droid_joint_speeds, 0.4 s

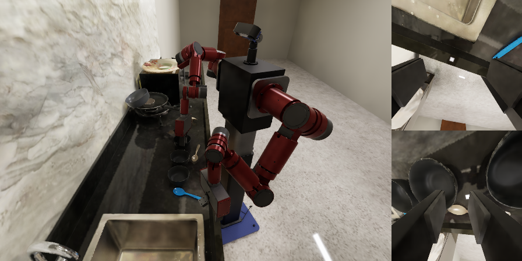R joints 12 120 129 59 134 -38 -76, 371 14 85, 14 21 -97, -56 -79 -25, 27. L joints -120 -82 110 -115 -28 141 -38, 378 436 79, -4 0 -100, 3 -100 0, 78. Camera 587 818 730, -28 -78 -56, -94 34 0

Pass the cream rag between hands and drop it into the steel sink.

[0.53, -0.02, -0.08, 0.34, 0.48, -0.19, 0.87, 0.50, 0.00, 0.00, 0.00, 0.00, 0.00, 0.00, 0.00, 0.00]
